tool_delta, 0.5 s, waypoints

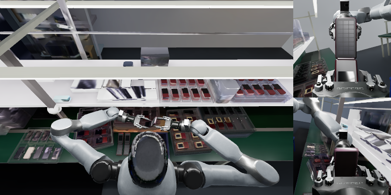R 59 832 455, -93 24 28, 24 -20 95, 53. L 26 907 477, 97 13 -22, -25 19 -95, 56. Camera 1282, 0 77 63, 100 0 0

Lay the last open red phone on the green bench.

R500500500500500500516 L500498500500500500480
